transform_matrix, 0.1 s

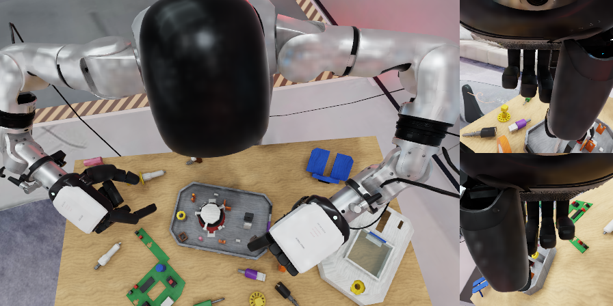R 107 -175 295, -35 74 -57, 90 43 -1, 62, tips 7 74 203, -10 190 198, -14 78 131, -32 80 122, -51 87 115. L 232 80 319, -44 -35 -83, -41 90 -16, 40, tips -55 -86 193, -71 -177 185, -50 -79 119, -66 -79 108, -83 -84 96. Camera 295 -6 895, -39 5 -92, 13 99 0
right matrix: -0.241 0.904 -0.353 0.107 0.521 0.427 0.739 -0.175 0.819 -0.006 -0.574 0.295; gripper: 0.062; thumb: 0.007 0.074 0.203; index: -0.010 0.190 0.198; middle: -0.014 0.078 0.131; ring: -0.032 0.080 0.122; little: -0.051 0.087 0.115
left matrix: -0.798 -0.414 -0.437 0.232 -0.274 0.896 -0.349 0.080 0.536 -0.159 -0.829 0.319; gripper: 0.040; thumb: -0.055 -0.086 0.193; index: -0.071 -0.177 0.185; middle: -0.050 -0.079 0.119; ring: -0.066 -0.079 0.108; little: -0.083 -0.084 0.096

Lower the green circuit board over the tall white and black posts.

right gripper: 0.069
left matrix: -0.846 -0.321 -0.425 0.243 -0.222 0.938 -0.266 0.049 0.484 -0.131 -0.865 0.298; gripper: 0.038; thumb: -0.054 -0.085 0.193
